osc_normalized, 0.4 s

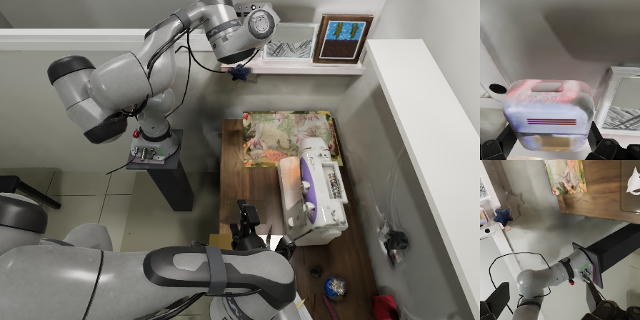R 364 -141 352, -29 86 -41, -24 -48 -84, 88. L 395 493 445, -7 74 -67, 100 8 -2, 81. Camera 376 -380 1064, -1 50 -86, 100 1 0

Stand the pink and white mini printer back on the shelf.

[0.000, 0.000, 0.000, 0.000, 0.000, 0.000, -1.00, -0.001, 0.025, -0.076, -0.007, -0.007, -0.005, 0.08]
